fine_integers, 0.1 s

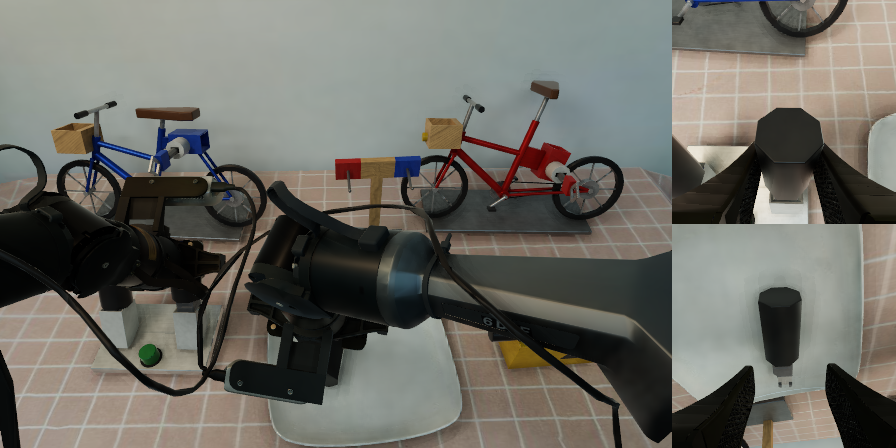R 281 40 91, 32 -3 -95, 17 98 3, 51. L 355 218 117, 56 0 -83, -2 -100 -2, 36. Camera 15 16 541, 70 1 -72, 0 -100 -2
28132,3980,9106,2491,28009,35,5144,35480,21757,11681,-29971,359,-9102,3593

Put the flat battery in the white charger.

28121,3989,9097,2491,28010,37,5210,35145,21848,11097,-29918,382,-9261,0
